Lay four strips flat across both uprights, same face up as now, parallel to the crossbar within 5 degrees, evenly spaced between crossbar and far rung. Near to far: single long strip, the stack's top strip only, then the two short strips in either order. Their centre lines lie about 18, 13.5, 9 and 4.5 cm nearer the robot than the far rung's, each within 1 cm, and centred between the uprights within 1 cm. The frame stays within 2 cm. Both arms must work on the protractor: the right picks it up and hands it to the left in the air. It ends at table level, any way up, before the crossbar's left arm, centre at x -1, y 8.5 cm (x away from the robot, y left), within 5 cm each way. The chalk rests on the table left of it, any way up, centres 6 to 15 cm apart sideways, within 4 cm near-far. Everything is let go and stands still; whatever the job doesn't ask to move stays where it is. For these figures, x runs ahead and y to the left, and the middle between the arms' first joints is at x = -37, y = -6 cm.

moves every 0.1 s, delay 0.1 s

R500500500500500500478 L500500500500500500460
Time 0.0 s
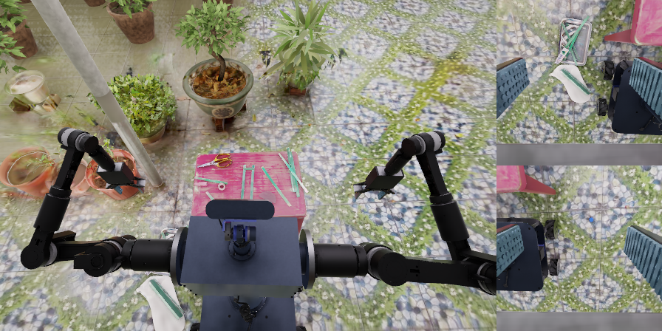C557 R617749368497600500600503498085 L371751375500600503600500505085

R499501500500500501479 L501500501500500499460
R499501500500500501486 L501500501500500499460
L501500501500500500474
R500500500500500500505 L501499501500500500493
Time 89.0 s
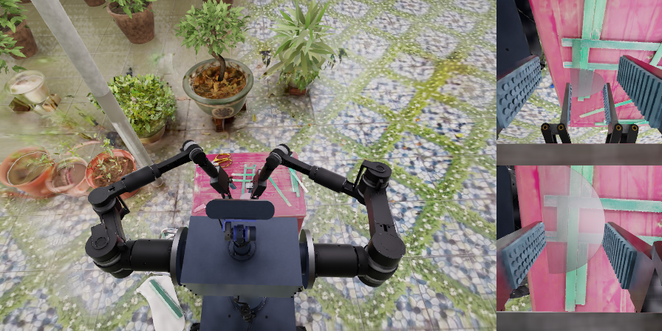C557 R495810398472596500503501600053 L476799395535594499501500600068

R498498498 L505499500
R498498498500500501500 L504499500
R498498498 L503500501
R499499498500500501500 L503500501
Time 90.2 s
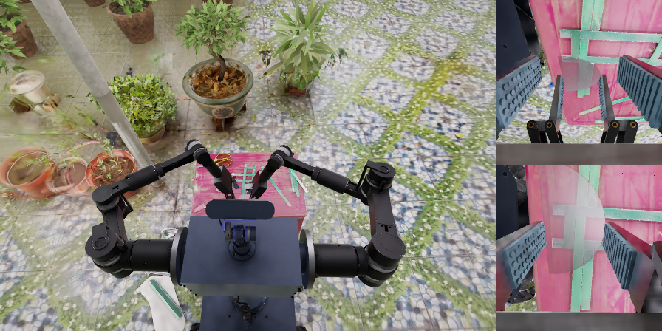C557 R493808396468595500502501600053 L480798395534594500501500600068

R499499499501500501500 L502500500
R499499499 L502500500
R499499499 L502500500
L502499500
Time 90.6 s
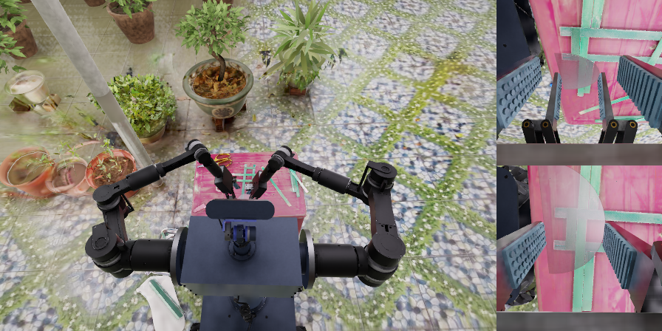C557 R493808396467594501502500600053 L481798395534594500501500600068

hold
hold
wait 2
L504511500
L512531499
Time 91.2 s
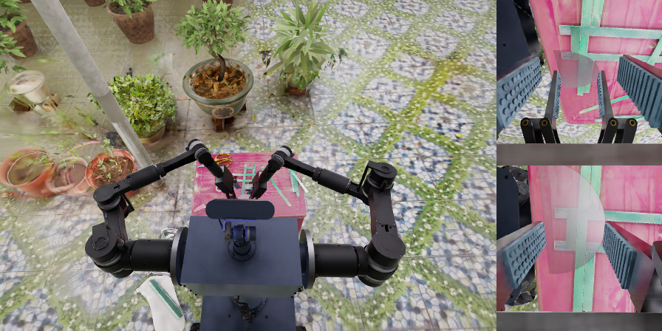C557 R493808396467594501502500600053 L482799396534594501501499600068

L514535498
L508517497
L502504498
hold
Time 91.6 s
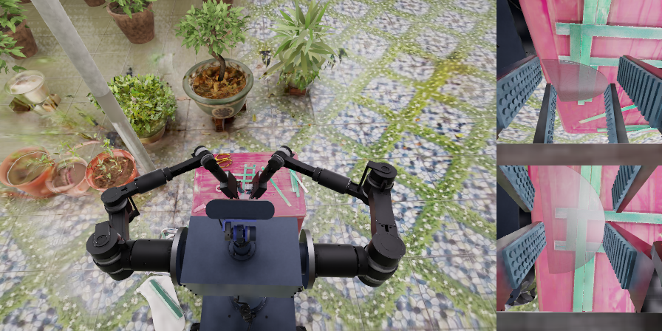C557 R493808396467594501502500600053 L485808395534594500501499600068

hold
hold
L500500501499500500487
L500500501499500500487
L500500500500500500490
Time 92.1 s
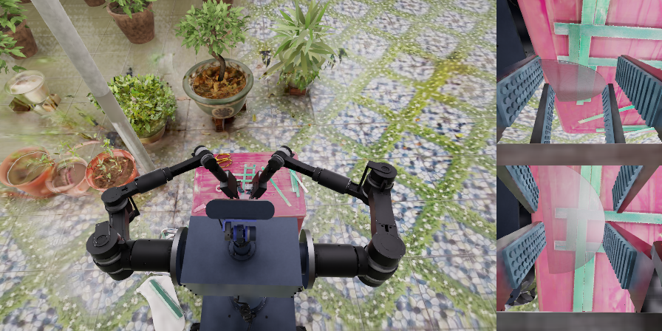C557 R493808396467594501502500600053 L485808395534594500501500600059

hold
hold
hold
L500500500500500500493
L500500500500500500493
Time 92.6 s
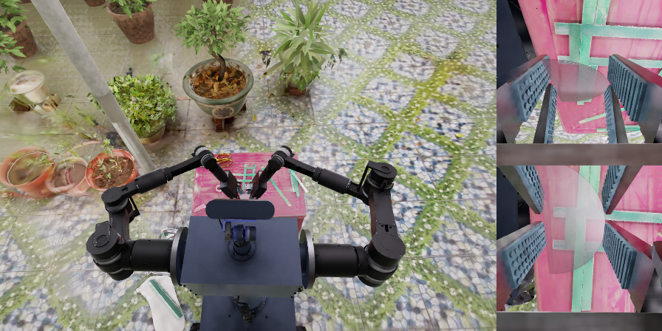C557 R493808396467594501502500600053 L485808395534594500501500600052

L500500500500500500495
hold
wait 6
R500500500500500501515
R500500500500500501515
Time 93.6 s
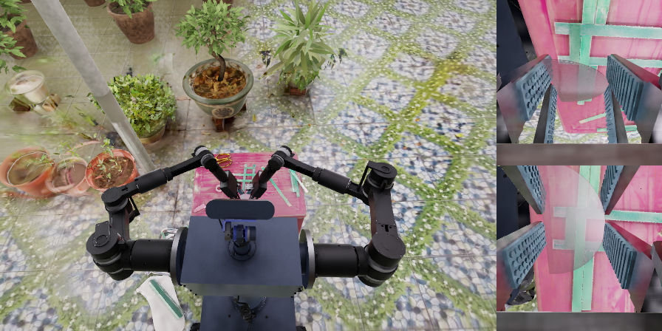C557 R493808396467594501502500600054 L486808395534594500501500600050

R500500500499500500512
R500500500500500500504
hold
hold
